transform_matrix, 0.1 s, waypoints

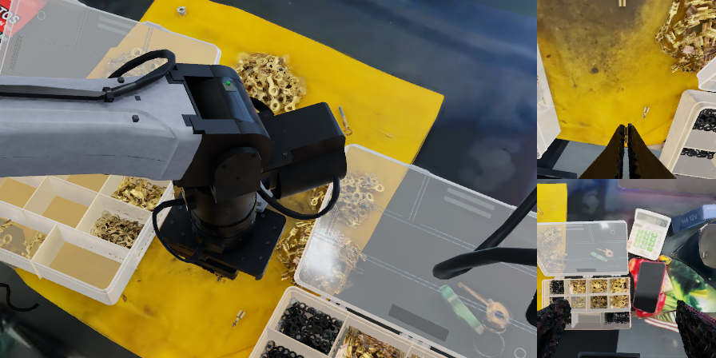R 281 -276 306, 47 1 -88, 1 -100 0, 94. L 261 44 74, 0 6 -100, 15 -99 -6, 6. Camera 18 -161 739, 45 28 -85, 52 -86 -1
right matrix: 0.881 0.011 0.474 0.281 0.010 -1.000 0.006 -0.276 0.474 -0.001 -0.881 0.306; gripper: 0.094
left matrix: 0.989 0.147 -0.001 0.261 0.147 -0.987 0.064 0.044 0.009 -0.064 -0.998 0.074; gripper: 0.006

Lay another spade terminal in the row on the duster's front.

right matrix: 0.880 0.011 0.474 0.281 0.009 -1.000 0.006 -0.276 0.474 -0.001 -0.880 0.306
left matrix: 1.000 -0.001 -0.005 0.246 -0.001 -1.000 0.007 0.036 -0.005 -0.007 -1.000 0.048; gripper: 0.003
